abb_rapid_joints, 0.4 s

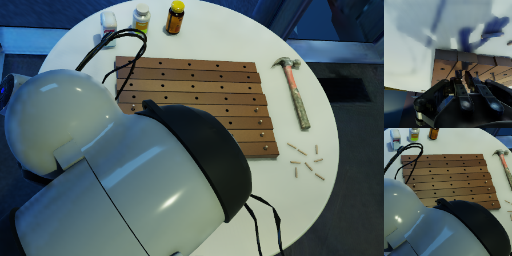R joints 49 38 -19 -114 -38 127 138, 535 149 42, 18 -68 -71, 97 25 0, 18. Camera 105 192 850, 48 -22 -85, -6 -98 21
MoveAbsJ [48.8,38.3,-18.5,-113.5,-37.5,127.3,137.6], vmax, fine, tool0;
g_MoveTo 17.9;

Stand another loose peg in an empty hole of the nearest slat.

MoveAbsJ [47.4,31.9,-18.2,-115.6,-35.4,126.4,133.5], vmax, fine, tool0;
